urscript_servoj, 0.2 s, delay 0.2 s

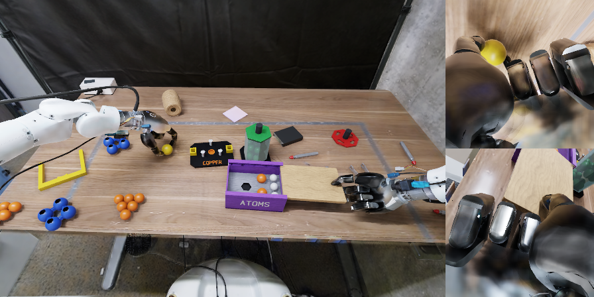R joints -69 -64 3 -97 83 -57 12, 420 -284 65, 27 95 -13, 4 12 99, 7, tips -16 -151 236, -17 -169 237, -3 -138 146, 20 -138 142, 36 -148 131. L joints 10 55 64 -71 38 -31 -6, 588 234 34, -2 -5 -100, 89 -46 1, 35, tips -30 145 230, -32 190 231, -6 148 137, 11 154 131, 27 162 117. Camera 30 23 631, 68 1 -73, 1 -100 -1
servoj([-1.2076, -1.1157, 0.0511, -1.6844, 1.4485, -0.9954, 0.2038]) # right
rq_move(235) # right
set_thumb([-0.016, -0.151, 0.236]) # right
set_index([-0.017, -0.169, 0.237]) # right
set_middle([-0.003, -0.138, 0.146]) # right
set_ring([0.020, -0.138, 0.142]) # right
set_little([0.036, -0.148, 0.131]) # right
servoj([0.1709, 0.9647, 1.1241, -1.2335, 0.6617, -0.5445, -0.1108]) # left
rq_move(162) # left
set_thumb([-0.030, 0.145, 0.230]) # left
set_index([-0.032, 0.190, 0.231]) # left
set_middle([-0.006, 0.148, 0.137]) # left
set_ring([0.011, 0.154, 0.131]) # left
set_little([0.027, 0.162, 0.117]) # left

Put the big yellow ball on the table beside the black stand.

rq_move(255) # right
servoj([0.1710, 0.9427, 1.1330, -1.1931, 0.6773, -0.5582, -0.0850]) # left
rq_move(187) # left
